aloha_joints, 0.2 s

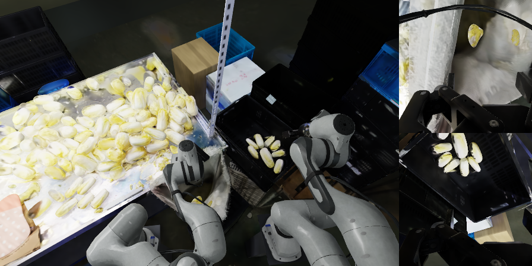R joints -5 -62 -7 -162 -3 125 -6, 344 -426 371, 45 1 -90, 2 100 2, 87. L joints 46 -79 -91 -144 -84 100 -118, 319 81 74, 0 0 -100, -78 -62 0, 80. Camera -149 42 1242, 53 -3 -84, -9 -100 -3
[0.795, -1.373, -1.587, -2.512, -1.467, 1.745, -2.066, 0.92, -0.082, -1.088, -0.130, -2.822, -0.048, 2.189, -0.110, 1.00]

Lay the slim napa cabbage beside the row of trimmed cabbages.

[0.813, -1.375, -1.584, -2.501, -1.465, 1.747, -2.032, 0.92, -0.082, -1.088, -0.130, -2.822, -0.048, 2.189, -0.110, 1.00]
